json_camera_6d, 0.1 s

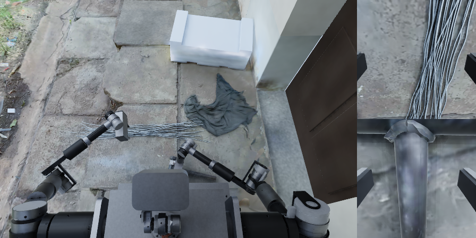R -4 302 1391, -8 45 89, 24 -86 45, 60. L -307 81 1382, 10 34 93, -12 -93 35, 71. Camera 1412, -2 -47 -88
{"right": {"position": [-0.004, 0.302, 1.391], "rotation": [-0.967, -0.251, 0.044, 0.244, -0.859, 0.451], "gripper": 0.060}, "left": {"position": [-0.307, 0.081, 1.382], "rotation": [-0.988, 0.147, 0.055, -0.119, -0.929, 0.350], "gripper": 0.071}}

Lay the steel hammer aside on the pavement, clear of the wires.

{"right": {"position": [-0.003, 0.306, 1.398], "rotation": [-0.969, -0.242, 0.047, 0.237, -0.860, 0.452], "gripper": 0.050}, "left": {"position": [-0.307, 0.081, 1.382], "rotation": [-0.988, 0.147, 0.055, -0.118, -0.929, 0.350], "gripper": 0.072}}
